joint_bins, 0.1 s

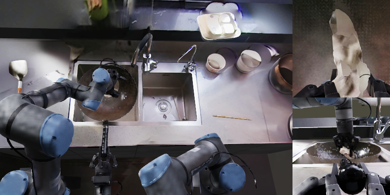R joints 24 -138 -93 -130 24 180, 158 117 259, 100 0 0, 0 -100 0, 36. L joints -113 -121 -112 -29 89 7, 489 99 182, 12 -7 -99, -50 -86 0, 42. Camera 0 0 1396, 36 -9 -93, -4 -100 8

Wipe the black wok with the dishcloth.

128 128 128 128 128 128 0 129 129 128 125 121 141 6
